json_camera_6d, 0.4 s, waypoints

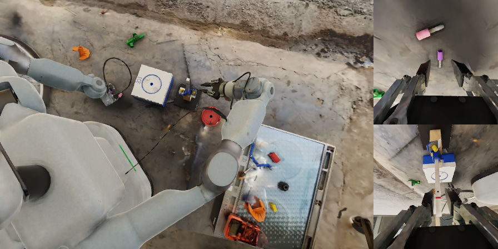R 70 -173 962, -67 -18 72, -34 93 -9, 23. L -463 -199 1228, -14 -11 98, -83 56 -6, 41. Camera 1253, 0 -11 -99
{"right": {"position": [0.070, -0.173, 0.962], "rotation": [0.661, 0.310, 0.684, -0.344, 0.935, -0.091], "gripper": 0.023}, "left": {"position": [-0.463, -0.199, 1.228], "rotation": [0.542, 0.823, 0.171, -0.828, 0.558, -0.057], "gripper": 0.041}}

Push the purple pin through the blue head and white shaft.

{"right": {"position": [0.069, -0.173, 0.962], "rotation": [0.662, 0.309, 0.683, -0.342, 0.935, -0.091], "gripper": 0.023}, "left": {"position": [-0.463, -0.200, 1.235], "rotation": [0.548, 0.819, 0.171, -0.825, 0.563, -0.054], "gripper": 0.033}}
